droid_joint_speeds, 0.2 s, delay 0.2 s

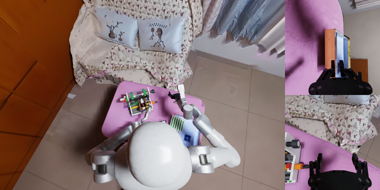R joints 2 53 -21 -125 70 38 -41, 467 -236 227, 81 10 -57, 13 -99 1, 69. L joints -12 25 63 -94 -93 22 3, 270 -149 81, 18 -91 -38, -17 -41 90, 11. Camera 46 33 1262, 37 -1 -93, -7 -100 -2

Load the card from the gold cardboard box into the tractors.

[0.00, 0.00, 0.00, 0.00, 0.00, 0.00, 0.00, 0.00, 0.01, -0.03, 0.01, 0.07, 0.01, -0.01, -0.10, 0.85]
